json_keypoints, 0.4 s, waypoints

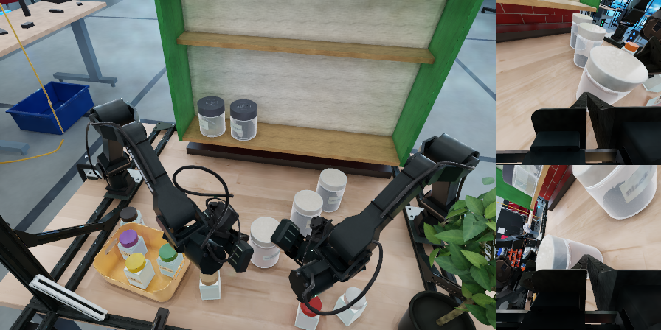R -154 -65 76, 57 59 -57, -1 -69 -72, 0. L -153 37 75, 52 -65 -55, -68 -71 19, 0. Camera -593 -34 717, 74 11 -66, 16 -99 1
{"right": {"points": [-222.9, -136.0, 144.6, -154.3, -58.3, 83.3, -154.4, -72.1, 68.9]}, "left": {"points": [-216.2, 115.4, 141.3, -160.2, 30.1, 77.3, -146.6, 44.2, 73.5]}}

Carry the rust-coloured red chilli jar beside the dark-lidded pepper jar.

{"right": {"points": [-197.3, -135.4, 188.9, -130.1, -56.0, 128.4, -130.2, -69.6, 113.7]}, "left": {"points": [-203.0, 110.0, 184.5, -140.8, 28.6, 121.3, -128.3, 43.7, 117.2]}}
